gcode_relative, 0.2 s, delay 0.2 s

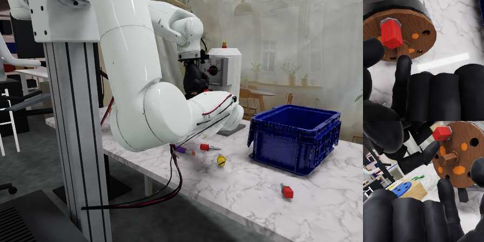R 434 -106 148, 97 21 10, 17 -93 32, 31, tips -19 -137 198, -6 -170 192, -30 -138 94, -13 -136 83, 2 -128 80. L 487 -37 201, 84 30 -45, -29 -45 -84, 26, tips -33 150 185, -22 173 181, -29 139 86, -18 136 76, 1 130 70. Camera -291 -662 371, 70 65 -29, 68 -73 0

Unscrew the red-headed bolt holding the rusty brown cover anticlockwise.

T1 G91 G1 X0.0 Y0.0 Z0.0 A0.0 B0.0 C0.0 S29.5
T2 G91 G1 X6.8 Y-0.6 Z-2.4 A0.6 B0.2 C-0.5 S0.0
T2 M100 (thumb) 4.4 4.3 -2.3
T2 M100 (index) 3.4 -6.1 -3.5
